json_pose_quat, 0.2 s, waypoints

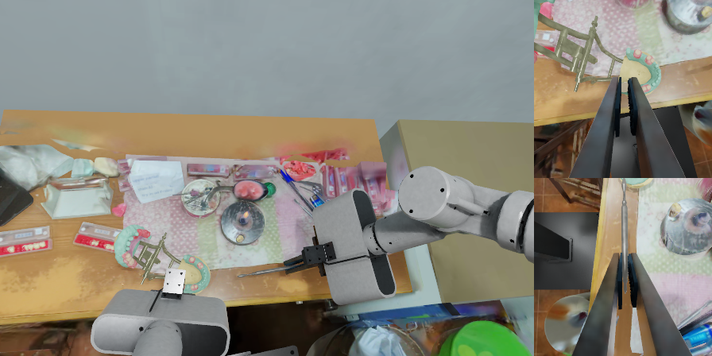R 458 -157 79, 0 47 -88, 100 0 0, 5. L 459 49 73, 43 -10 -90, -26 -97 -2, 6. Camera 382 29 733, 35 -23 -91, -18 -97 18
{"right": {"position": [0.458, -0.157, 0.079], "rotation": [0.171, -0.685, -0.687, -0.171], "gripper": 0.005}, "left": {"position": [0.459, 0.049, 0.073], "rotation": [0.020, 0.965, -0.131, 0.227], "gripper": 0.006}}

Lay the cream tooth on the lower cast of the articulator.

{"right": {"gripper": 0.000}, "left": {"position": [0.471, 0.034, 0.069], "rotation": [0.022, 0.963, -0.094, 0.250], "gripper": 0.000}}
